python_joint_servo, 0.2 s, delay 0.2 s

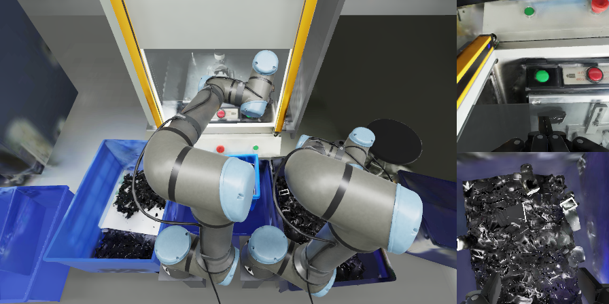R joints -119 -96 -128 -48 90 -29, 303 -470 447, -1 0 -100, 0 -100 0, 87. L joints -107 -100 -99 -44 97 -195, 592 -144 674, 46 -1 -89, 1 100 0, 0. Camera -197 -25 1441, 55 0 -84, 0 -100 0
right.servo_j([-2.071, -1.676, -2.231, -0.836, 1.570, -0.507])
right.gripper.move(0.087)
left.servo_j([-1.874, -1.740, -1.721, -0.770, 1.691, -3.408])
left.gripper.move(0.000)

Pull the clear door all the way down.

right.gripper.move(0.088)
left.servo_j([-1.871, -1.764, -1.762, -0.705, 1.695, -3.407])
